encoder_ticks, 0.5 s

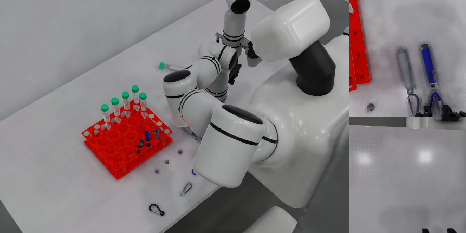R joints 55 85 -141 -78 71 77 -126, 325 -185 81, 0 0 -100, 0 100 0, 33. L joints -80 -129 -39 -44 117 -70 -62, 260 -50 20, 0 -1 -100, -20 -98 1, 23. Camera -217 565 1118, 43 -42 -80, -70 -72 0
2672,3020,449,1157,2860,2919,611,33,1134,577,1607,1548,3380,1254,1337,23

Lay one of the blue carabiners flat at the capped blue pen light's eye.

2672,3020,449,1157,2860,2919,611,33,1096,580,1670,1592,3294,1301,1348,0
